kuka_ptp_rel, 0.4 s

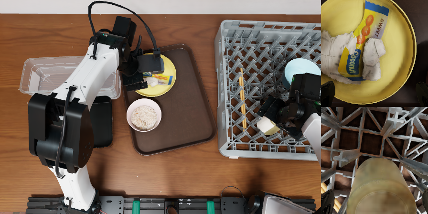R joints -12 81 50 -42 8 24, 277 -338 92, 25 -20 -95, -61 -80 1, 88. L joints -15 116 93 -53 17 67, 419 100 101, 16 -32 -93, -98 -14 -12, 80. Camera 62 37 789, 34 0 -94, 1 -100 0

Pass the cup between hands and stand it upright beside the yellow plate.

R: PTP_REL {A1 0.02, A2 0.08, A3 -0.02, A4 -0.02, A5 0.03, A6 0.04}
R: GRIP(88.3)
L: PTP_REL {A1 -0.01, A2 -0.04, A3 -0.02, A4 0.17, A5 0.06, A6 -0.14}
L: GRIP(80.3)
